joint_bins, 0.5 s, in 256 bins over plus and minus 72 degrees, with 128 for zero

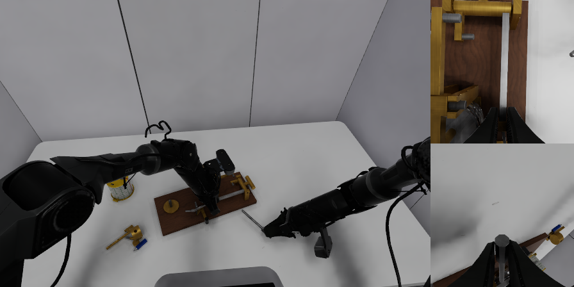R joints -5 111 -36 71 50 79, 257 -163 48, 6 73 -68, -58 58 57, 10. L joints -39 126 -90 -16 43 45, 357 -28 55, 9 -33 -94, -96 -29 1, 7. Camera -36 -13 635, 73 -4 -69, -7 -100 -1

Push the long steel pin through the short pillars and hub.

128 130 131 149 126 143 0 128 128 128 128 128 128 0
